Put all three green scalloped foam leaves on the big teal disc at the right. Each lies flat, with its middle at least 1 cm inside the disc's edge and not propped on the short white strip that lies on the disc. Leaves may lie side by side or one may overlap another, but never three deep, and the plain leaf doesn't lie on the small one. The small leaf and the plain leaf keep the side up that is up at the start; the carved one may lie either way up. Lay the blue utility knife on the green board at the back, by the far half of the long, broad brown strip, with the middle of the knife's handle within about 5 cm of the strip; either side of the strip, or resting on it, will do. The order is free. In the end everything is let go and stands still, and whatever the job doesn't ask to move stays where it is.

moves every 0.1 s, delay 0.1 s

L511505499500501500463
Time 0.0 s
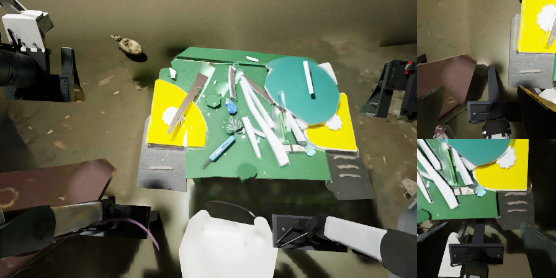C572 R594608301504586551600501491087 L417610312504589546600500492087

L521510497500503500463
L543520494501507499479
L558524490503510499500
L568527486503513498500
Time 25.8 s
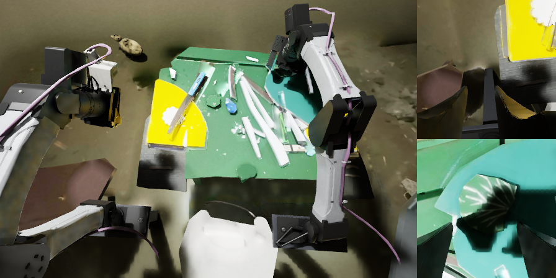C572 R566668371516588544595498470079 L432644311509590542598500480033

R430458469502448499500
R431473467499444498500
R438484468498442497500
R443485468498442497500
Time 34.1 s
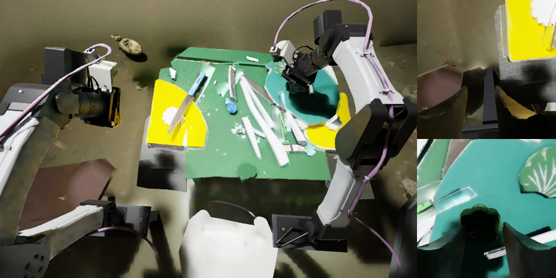C572 R572665351470593519539494592044 L432644311509590542598500480033

R495499497
R495499497
R496499498
R497499498
R497499499
R498499500
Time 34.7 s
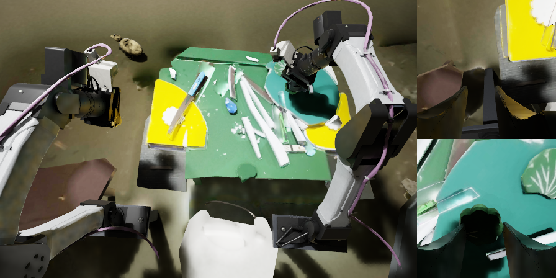C572 R572665351469593518539495592044 L432644311509590542598500480033

R498499500
R498499500
R498499500
R498499500
R498499500
R498499500
R498499500
R498499500
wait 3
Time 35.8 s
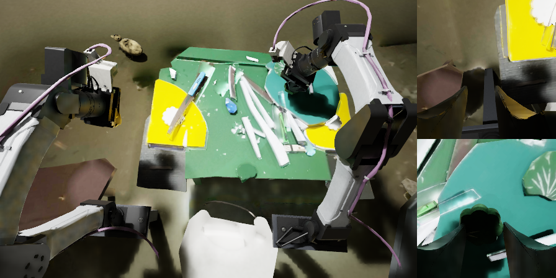C572 R571665351469593518538495592044 L432644311509590542598500480033

hold
R500506501
R500512502498500501490
R500518502
R500522503496500501490
R501521503497500500490
R501519503
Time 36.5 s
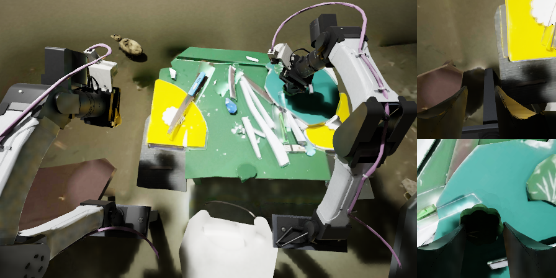C572 R571671350468594514538499592044 L432644311509590542598500480033

R502510504
R502507502
R502507500
R502507500
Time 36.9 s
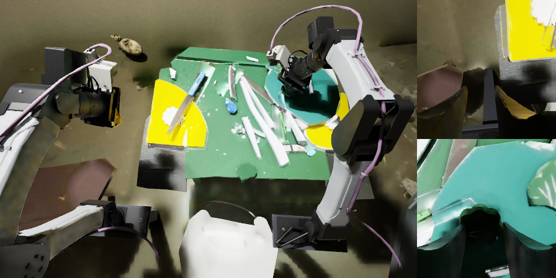C572 R571671351468593515538498592044 L432644311509590542598500480033

R502507500
R502507500
R502507500
R502506500
R502505499
R502503500
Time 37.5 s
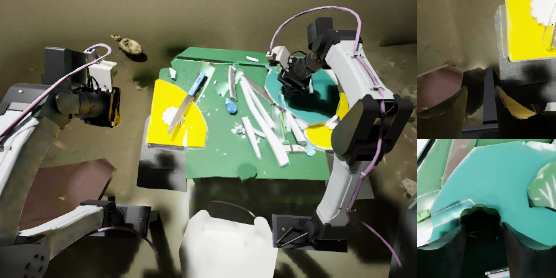C572 R571673351468594515538499592044 L432644311509590542598500480033

R502502500
hold
hold
R502501500
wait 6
R501500500500500500528
R500500500500500500528
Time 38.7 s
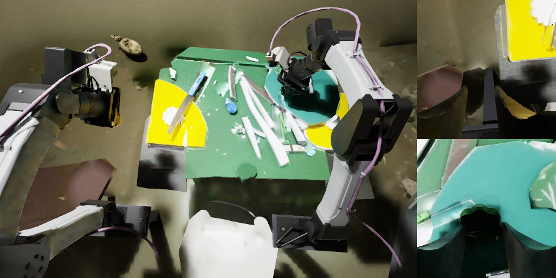C572 R571673351468594514538499593045 L432644311509590542598500480033

R499500500500500500524
hold
hold
hold
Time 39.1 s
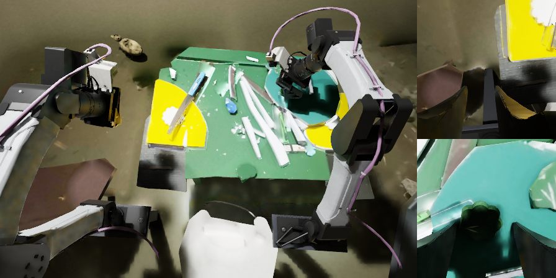C572 R571673351468594514538499593070 L432644311509590542598500480033

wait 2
R501489501503500500517
R500479502505500500517
R496460494508503501509
R493441487511505501500
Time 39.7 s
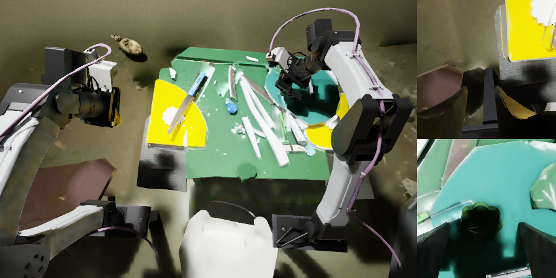C572 R571673350468594514538499593086 L432644311509590542598500480033

R483439465510515503500
R472446448508523504500
R465464430501532506500
R465479426497538507500
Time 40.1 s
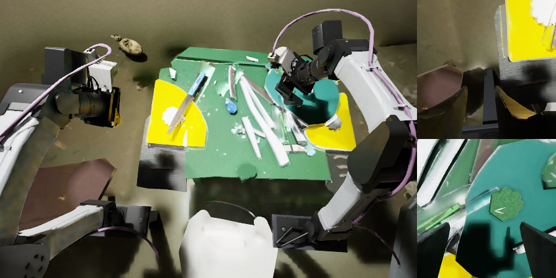C572 R563660336468591527552493585086 L432644311509590542598500480033

R469487426494544507500
R471489427494548508500
R471490429495549508500
R471491430496550508500
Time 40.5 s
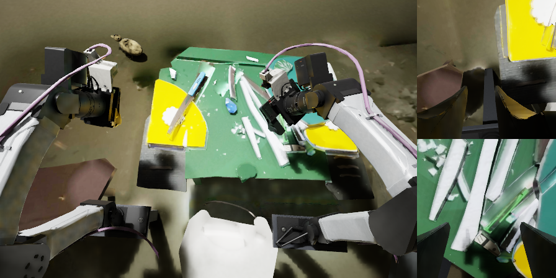C572 R551660310474591531580503560086 L432644311509590542598500480033

R470495432497548508500
R470498434498546507500
R471504441500538506500
R473509447502531505500
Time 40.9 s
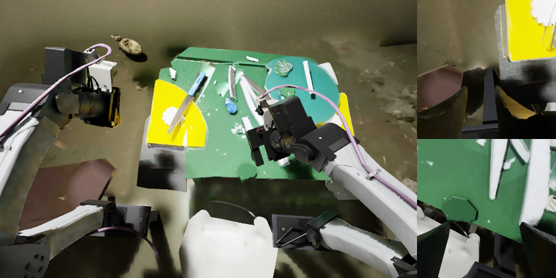C572 R538661285480592533595510530086 L432644311509590542598500480033

R482514470502523502500
R489514492502518500500
R496507506503513500500
R501503505503508499500
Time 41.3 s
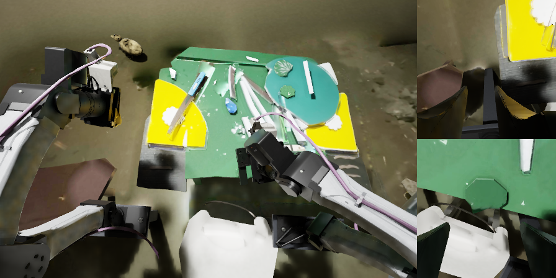C572 R532667276484593534598511516086 L432644311509590542598500480033

R502497504504505499500
R501496504504504500500
R500495504504503500500
R501495504504503500500
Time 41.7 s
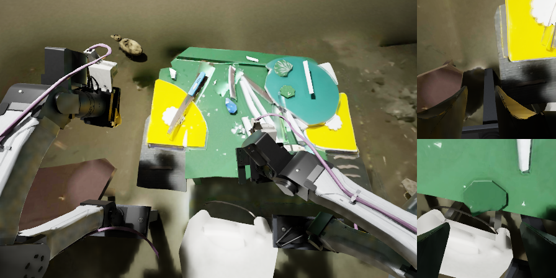C572 R533668277486593534599510512086 L432644311509590542598500480033

R501495504504503500500
R501495504504502500500
R501495504504502500500
R501495504504502500500
R501495504504502500500
R501495504504502500500
R501495504504502499500
R500496503503502500500
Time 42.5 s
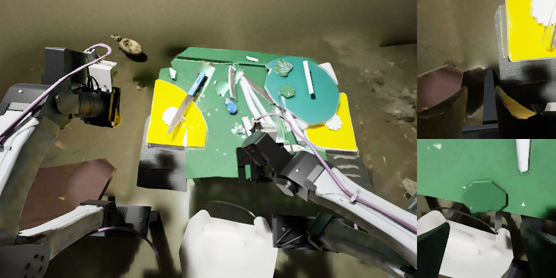C572 R533668277486593535599510512086 L432644311509590542598500480033

R500496503
R500496502
R500496502
R500496502
R500496502
R500496502
R500496502
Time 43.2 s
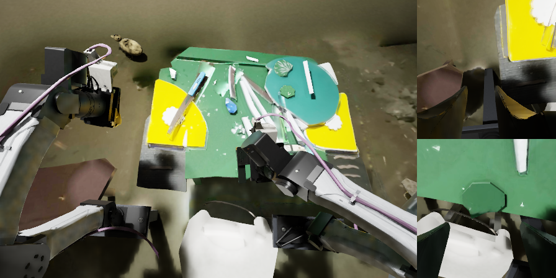C572 R533668277487593536599509511086 L432644311509590542598500480033

R499497501
R499498501
hold
hold
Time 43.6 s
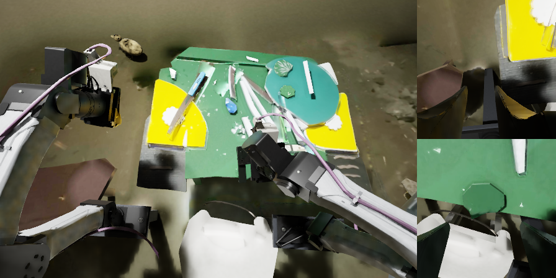C572 R533667278487592537599510510086 L432644311509590542598500480033

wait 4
R497507501499499498500
R495515501497499497500
R495527501495499494500
R496536500493499492500
R498535499493499492500
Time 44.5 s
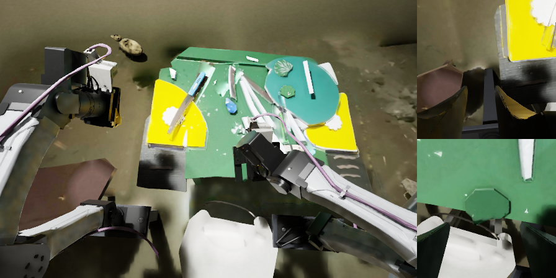C572 R531672279489593535599508511086 L432644311509590542598500480033

R501531498494499493500
R503524497495500494500
R504520497495500495500
R504514496496500496500
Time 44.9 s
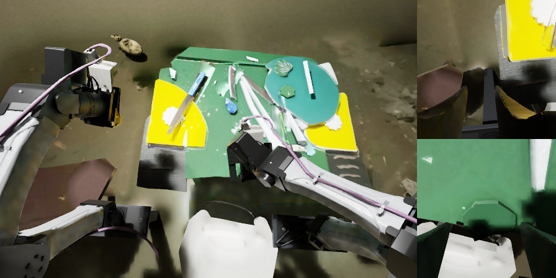C572 R530679279493595531599503512086 L432644311509590542598500480033

R504510497497500497500
R504507497498500498500
R504507497498500498500
R504507497498500498500
R504507497498500497500
R504507497498500497500
R504506497498500498500
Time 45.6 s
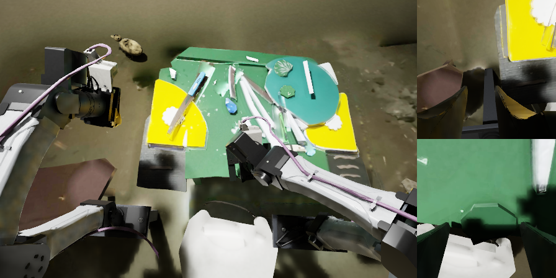C572 R530681279495595530599502512086 L432644311509590542598500480033

R503505497
R503505497
R503505497
R503505497
R503504498
R503504498
R503504498
R503504498
R503504498
R503504498
R503504498
R503504498
R501502498499500499460
R500500499500500500460
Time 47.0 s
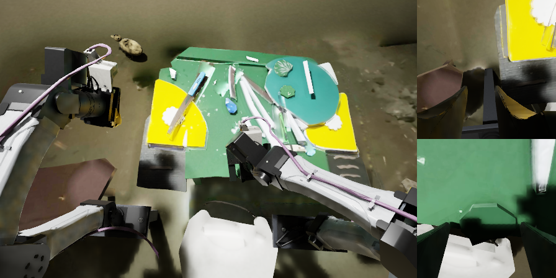C572 R530681279496595530599501512069 L432644311509590542598500480033

R499499499499500501460
R499499499499500501460
R495489501502500505460
R493478504506500508460
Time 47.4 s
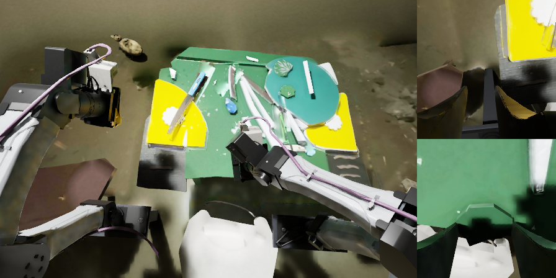C572 R530682279496595530599500512063 L432644311509590542598500480033

R493456510510500513490
R494436517513501516490
R516439530509502510490
R534446545506503505490
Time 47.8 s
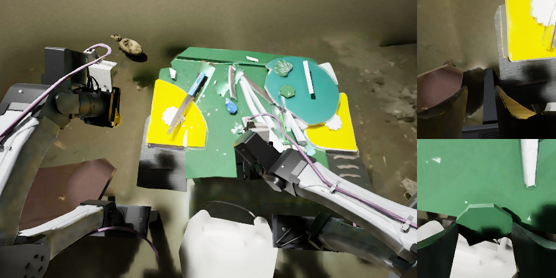C572 R532669282488592538599510509063 L432644311509590542598500480033

R548459552503502501490
R553467551502500499490
R554473551501498498490
R556479551500498496490
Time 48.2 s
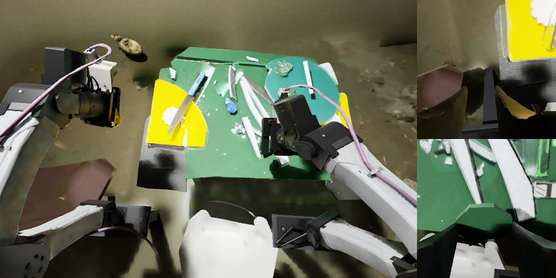C572 R550661297494592539600508497063 L432644311509590542598500480033

R558483550500498496490
R559484551501498496490
R560487552501498496490
R560490552501497496490
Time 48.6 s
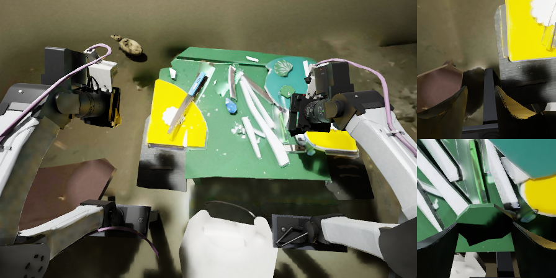C572 R572659312502593536599501490063 L432644311509590542598500480033

R557497550501496498490
R554502548502495499490
R535508535502495500490
R517511525502494501490
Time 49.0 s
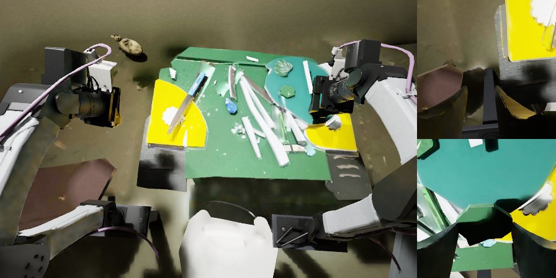C572 R594663327507595532599497487063 L432644311509590542598500480033

R505503516502495501490
R500495513504496502490
R500488513505497501490
R500487513505497501490
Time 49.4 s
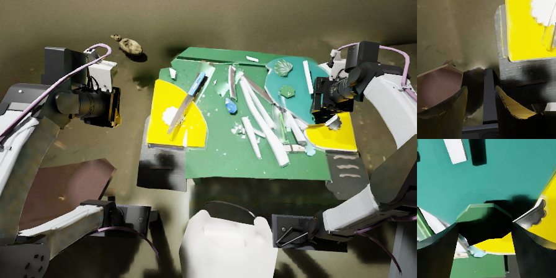C572 R595667328506595530599497490063 L432644311509590542598500480033

R500487512505497501490
R500488511505498501490
R500488511504498501490
R499488511504498502490
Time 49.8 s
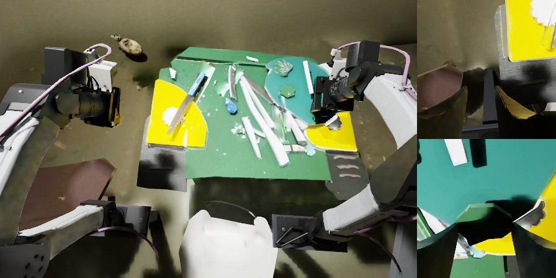C572 R595667329506595530599497490063 L432644311509590542598500480033

R500488511505498502490
R499490510504498502490
R499490509504498501490
R500490509504498501490
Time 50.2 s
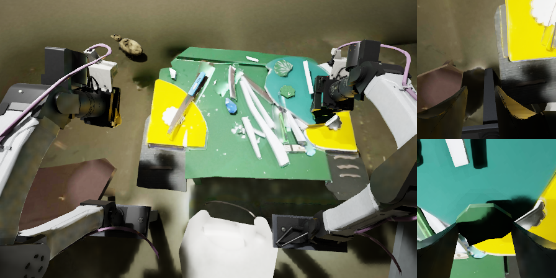C572 R594667329505595531600498491063 L432644311509590542598500480033

R500490509504498501490
R500490509504498501490
R500490509504498501490
R500490509504498501490
R500490509504498501490
R500492507503499501490
R500496503
R501497502
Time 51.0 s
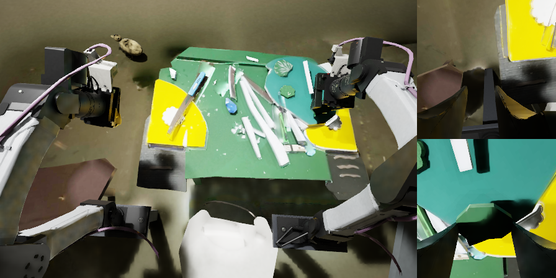C572 R594665331504594533600498492063 L432644311509590542598500480033

R501497502
R501497502
R501497502
R501497502
R501497502
R501498501
R501498501
R501498500
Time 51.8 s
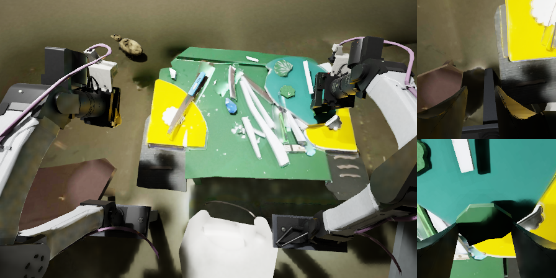C572 R594664331504594534600499492063 L432644311509590542598500480033

R501499501
R501499500
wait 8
R502506502499500500490
R503514504
R503520505497500500490
R502527502494500501490
R500526499494500501490
R500521500496500501490
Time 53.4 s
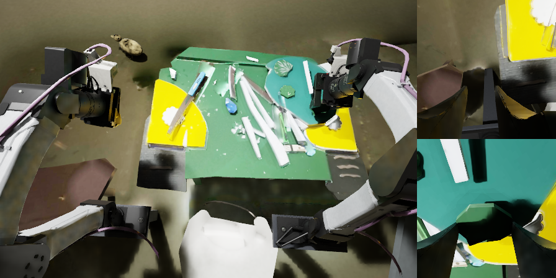C572 R595669333504594533600499492063 L432644311509590542598500480033

R500513499
R499511497497500501490
R499510497497500500490
R499510497497500500490
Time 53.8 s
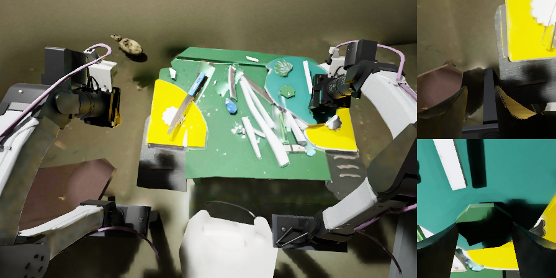C572 R595671333503595532600499492063 L432644311509590542598500480033

R499510497497500500490
R499510497497500500490
R499509497497500500490
R500507497
R500504498
R499503498
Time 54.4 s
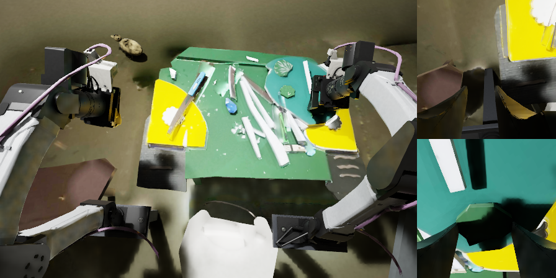C572 R595672333503595531600500492063 L432644311509590542598500480033

R500503498
R500503498
R500503498
R499503498
R500503498
R500503498
R500503498
R500503498
R500503498
R500501499499500500518
R500500500500500500518
R500499500500500500515
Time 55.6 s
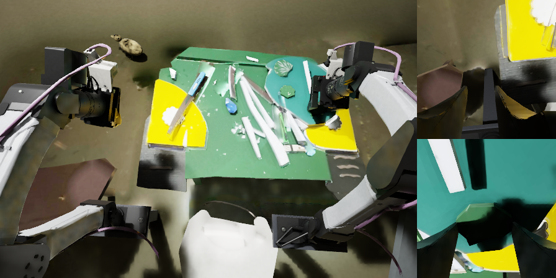C572 R595673333503595530600500492072 L432644311509590542598500480033

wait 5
R501489501503500499500
R501479503506500499500
R501456503512500498500
R500433502518501498500
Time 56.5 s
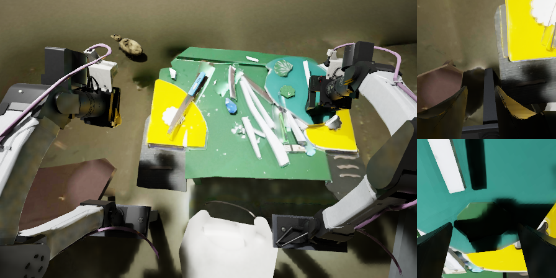C572 R595671333503595531600499492080 L432644311509590542598500480033

R500418496524502498500
R499417488526503499500
R498440483519503500500
R497462483511503501500
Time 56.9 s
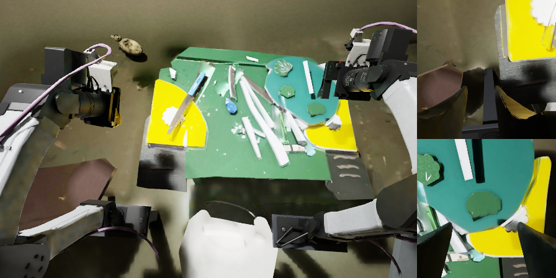C572 R596647333507584554600497491080 L432644311509590542598500480033

R497487488504503502500
R497499491500502503500
R497502492500502503500
R497501493500502502500
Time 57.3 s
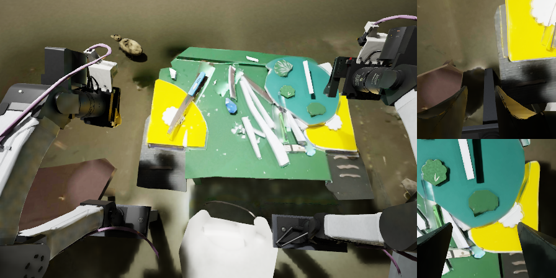C572 R596641332508580559599498490080 L432644311509590542598500480033

R498501492
R498500493
R498500493
R498500493
R498500493
R498500493
R498498494
R499496497
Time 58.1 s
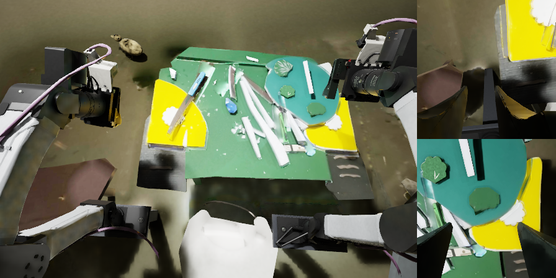C572 R595642331508581558599499489080 L432644311509590542598500480033

R499497498
hold
hold
hold
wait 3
